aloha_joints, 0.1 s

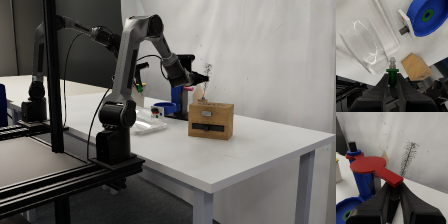R joints 8 111 -58 -27 -44 17, 497 -99 195, 84 53 -12, 54 -84 1, 17. L joints -24 99 -72 -44 55 -63, 326 42 165, 9 -62 -78, 88 -31 35, 14. Camera -523 -1103 349, 65 73 -20, 75 -66 0
[-0.422, 1.728, -1.262, -0.773, 0.957, -1.101, 0.14, 0.132, 1.938, -1.018, -0.468, -0.771, 0.300, 0.17]

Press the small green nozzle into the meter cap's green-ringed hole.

[-0.364, 1.845, -1.369, -0.904, 0.990, -1.166, 0.00, 0.181, 1.876, -0.889, -0.414, -0.824, 0.250, 0.00]
